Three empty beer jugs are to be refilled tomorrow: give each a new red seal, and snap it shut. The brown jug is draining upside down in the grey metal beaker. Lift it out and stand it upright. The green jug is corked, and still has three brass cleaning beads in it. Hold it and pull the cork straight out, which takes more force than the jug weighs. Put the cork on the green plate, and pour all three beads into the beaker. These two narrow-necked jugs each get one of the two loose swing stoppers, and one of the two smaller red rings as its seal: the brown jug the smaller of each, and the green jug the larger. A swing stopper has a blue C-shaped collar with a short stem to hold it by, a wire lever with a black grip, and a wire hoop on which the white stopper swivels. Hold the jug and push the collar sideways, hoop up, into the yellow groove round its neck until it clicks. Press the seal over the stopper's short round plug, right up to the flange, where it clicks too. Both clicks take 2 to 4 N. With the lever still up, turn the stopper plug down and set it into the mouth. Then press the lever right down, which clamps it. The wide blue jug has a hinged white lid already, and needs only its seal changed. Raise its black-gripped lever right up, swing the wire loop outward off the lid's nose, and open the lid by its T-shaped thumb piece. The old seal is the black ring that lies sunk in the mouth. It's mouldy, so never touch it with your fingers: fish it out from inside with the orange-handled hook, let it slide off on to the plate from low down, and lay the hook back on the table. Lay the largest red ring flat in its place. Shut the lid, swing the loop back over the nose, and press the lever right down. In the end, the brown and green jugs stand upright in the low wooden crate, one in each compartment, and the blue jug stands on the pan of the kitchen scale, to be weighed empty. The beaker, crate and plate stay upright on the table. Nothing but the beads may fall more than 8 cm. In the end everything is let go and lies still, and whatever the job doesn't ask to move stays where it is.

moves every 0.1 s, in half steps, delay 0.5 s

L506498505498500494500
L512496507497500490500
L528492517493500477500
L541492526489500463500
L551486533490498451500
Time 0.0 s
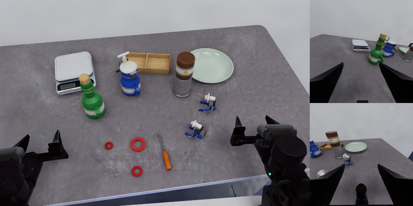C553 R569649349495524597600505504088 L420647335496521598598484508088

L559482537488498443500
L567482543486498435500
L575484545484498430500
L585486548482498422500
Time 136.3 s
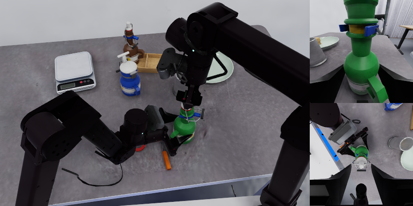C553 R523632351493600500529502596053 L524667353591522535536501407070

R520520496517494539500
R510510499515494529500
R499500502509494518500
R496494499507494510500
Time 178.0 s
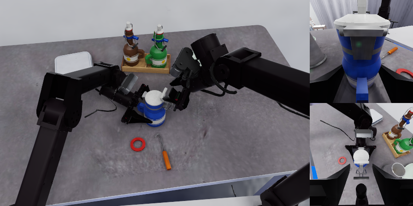C553 R508638364438574527539498592059 L499672368589530465463500407074

R499506504499502498480
R501504504499502498489
R499504498498500499495
R499504498498500499495
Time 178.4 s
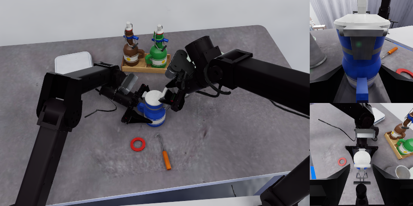C553 R504640365437573526538499593059 L499672368589530465463500407074

R499504498498500499495
R494498502497500497505
R490490503
R481478506499500496500
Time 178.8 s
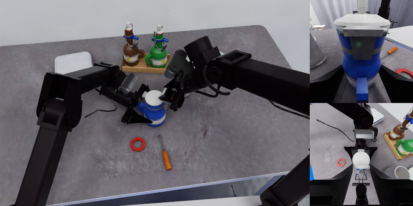C553 R504640366438573527538498592044 L499672368589530465463500407074

R470466511499500496500
R459460516499500496500
R454460520499500498500
R454470520501500496500
R454478520501500496500
R452488520499500496500
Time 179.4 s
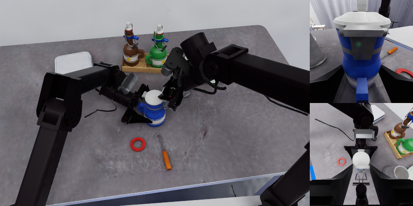C553 R503638366442578525539499592044 L499672368589529465463500407074

R452494520498500494500
R452504520498500492500
R454512520500500492500
R457522518498500492500
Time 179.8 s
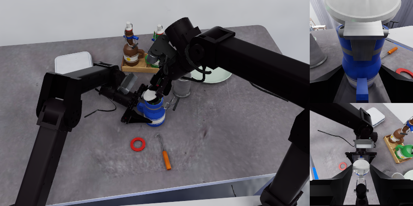C553 R494632370445580524539499592044 L499672368589529465463500407074

R459528518497500490500
R469530515497500490500
R476530511497500490500
R489522505498500494500
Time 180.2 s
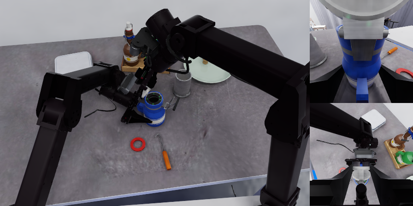C553 R485631374447582523539499592044 L499672368589529465463500407074

R498516501
R502512499501498496516
R501512498501498496516
R502508499501498496510
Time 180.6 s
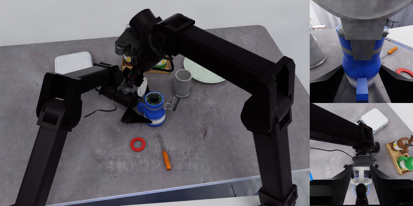C553 R478635377450584521539500592044 L499672368589530465463500407074

R501506504
R501504504
hold
hold
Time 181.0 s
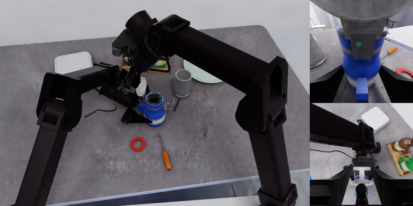C553 R477636376451585521538500592058 L499672368589530465463500407074

hold
hold
hold
hold
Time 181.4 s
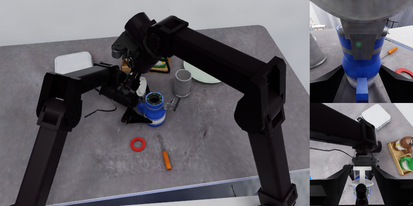C553 R477637377452585521538499593059 L499672368589530465463500407074

hold
R502494499
R504486499
R509468489500506500473
R513456482500512500473
R514450461499530502484
R511444443500544506488
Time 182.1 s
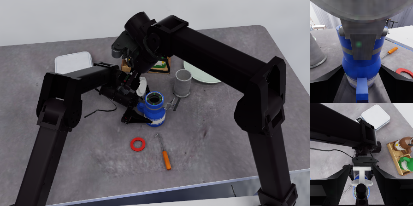C553 R477636377452585521538498593059 L499672368589530465463500407074

R505444430501554510488
R492448421499556519488 L496504501490496503490
R490472409496552524490 L495504504488494503490
R490494401495544526490 L493504506487494506490
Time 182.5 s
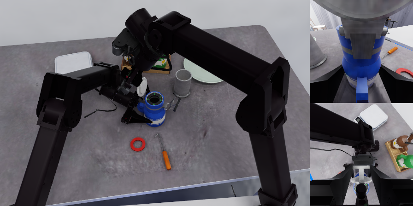C553 R480633375456587525544497590044 L499672368589530464462502408074

R495534395492528523500 L493504506487494506490
R509568402490520517500 L495502504491496505490
R500500500500500500500
R500500500500500500500
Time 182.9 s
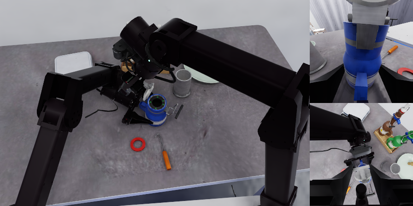C553 R488628366473585546575488566036 L500672368589529464461507408076

R504506493
R513522480
hold
R502496499
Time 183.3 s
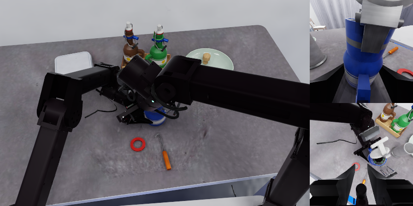C553 R487635351472585544581497559032 L499672368589529465463500407076

R502496499
R502496499 L498498501500500500514
L498498501500500500508
L500498500499500498506
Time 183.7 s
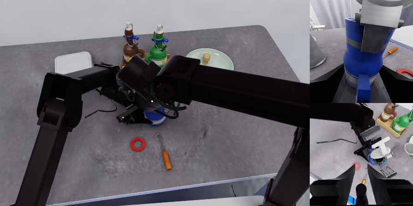C553 R487636350471585543581497559032 L499672368589529465463500407076

L508484500497498490500
L509484502497498490500
L507484504500498492500
L507488502
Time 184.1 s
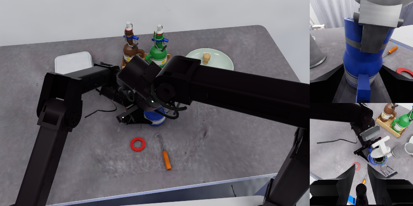C553 R487635349471585544581498559032 L498675368587534464462500407084

L504494499
L502496499
L502496501
R502494506500496500527 L502496501500500500460
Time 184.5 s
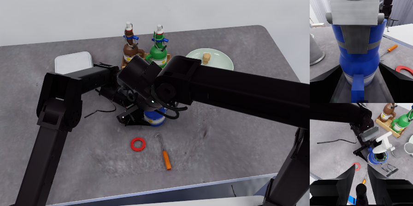C553 R487635350471585544581498558032 L498673368588531464463500407084

R501486510500494500528 L502498499500500500460
R503462524501484502516 L499500498498500501460
R504442534501474504500 L499500498498500501460
R508436550501460504500 L499500498498500501460
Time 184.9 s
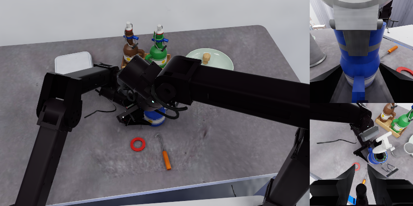C553 R487635350471585544581498558032 L498673368589530465463500407084

R510438557501448502500
R509484562500442500500
R506526559500442500500
R501540541500452500500
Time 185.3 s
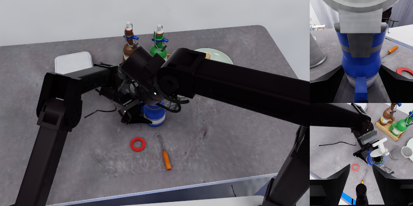C553 R488629354466584543577499564059 L499673368589530465463501407074

R496524528501464504500
R491506511502478506500
R490502503499488504500
R491500498499494504500
